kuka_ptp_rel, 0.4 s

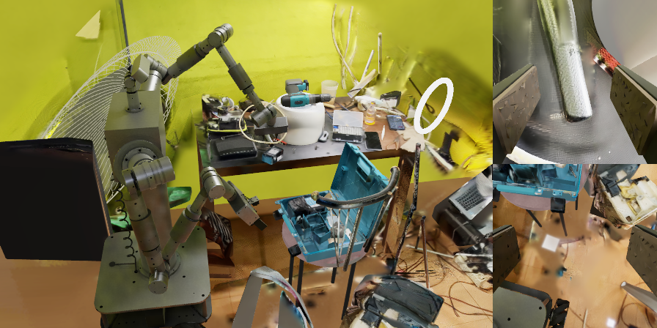R joints 102 -105 -71 -141 18 114 -5, 353 -306 317, 55 16 -82, 27 -96 0, 75. L joints -47 87 62 -93 -137 59 -147, 516 311 280, 11 61 -79, 99 -8 8, 50. Camera 142 -1491 1376, 12 82 -56, 99 -14 0

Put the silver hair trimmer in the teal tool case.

R: GRIP(73.3)
L: PTP_REL {A1 0.97, A2 2.11, A3 2.26, A4 0.65, A5 -2.14, A6 -2.53, A7 0.69}
L: GRIP(48.9)
